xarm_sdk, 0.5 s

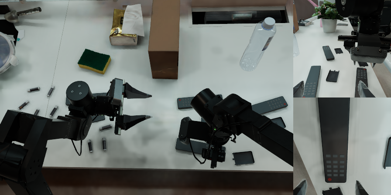R 223 -135 71, -2 -1 -100, 98 -20 -1, 55. L 309 54 154, 0 -100 -1, -100 0 2, 58. Camera -1 4 864, 43 7 -90, 3 -100 -6
right.set_servo_cartesian([223.5, -135.2, 71.0, -179.2, 0.8, 78.4])
right.set_gripper_position(545)
left.set_servo_cartesian([308.8, 54.1, 153.6, 105.2, -88.8, -15.2])
left.set_gripper_position(572)

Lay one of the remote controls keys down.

right.set_servo_cartesian([226.5, -126.3, 8.7, -179.2, 0.8, 78.9])
right.set_gripper_position(536)
left.set_gripper_position(560)
